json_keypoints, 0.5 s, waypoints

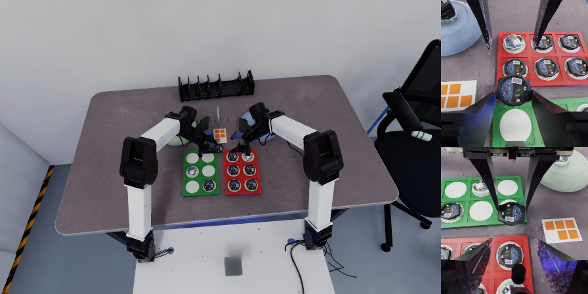R 385 -41 99, 6 70 -71, 100 -9 0, 60. L 388 35 84, -5 -69 -72, -100 5 1, 45. Camera -169 34 919, 55 -2 -83, -6 -100 -1
{"right": {"points": [377.9, -125.0, 184.5, 345.4, -37.9, 98.8, 425.0, -45.0, 98.6]}, "left": {"points": [393.2, 118.1, 170.2, 354.9, 37.0, 83.9, 420.3, 33.4, 83.1]}}

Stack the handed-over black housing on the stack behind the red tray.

{"right": {"points": [377.7, -111.5, 179.9, 343.9, -24.0, 94.7, 424.9, -31.0, 94.2]}, "left": {"points": [395.4, 111.1, 172.2, 361.8, 29.3, 87.1, 414.2, 25.6, 86.1]}}
